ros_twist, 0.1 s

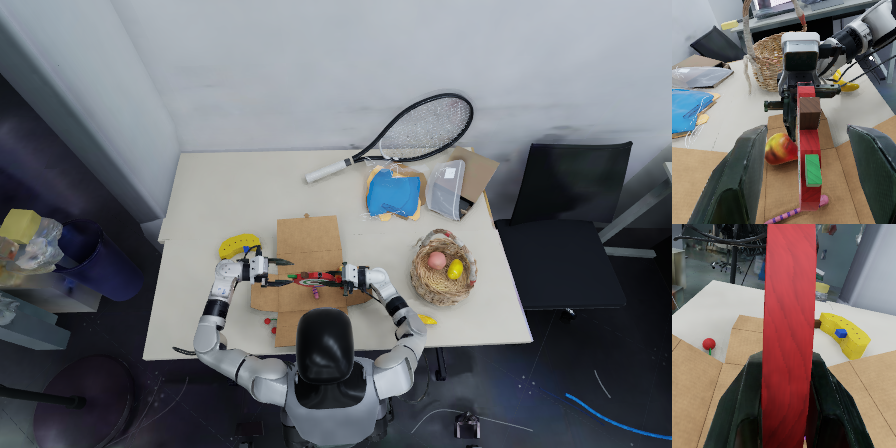R 301 19 129, 4 100 0, 99 -4 17, 14. L 293 102 214, 1 -99 -17, -98 2 -18, 44. Camera -118 -13 1174, 50 -2 -86, -5 -100 -1

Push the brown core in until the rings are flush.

right_twist: {linear: {x: 0.038, y: -0.015, z: -0.002}, angular: {x: -0.34, y: -0.66, z: -0.26}}
right_gripper: {position: 0.000}
left_twist: {linear: {x: 0.000, y: 0.000, z: 0.000}, angular: {x: 0.00, y: 0.00, z: 0.00}}
left_gripper: {position: 0.044}
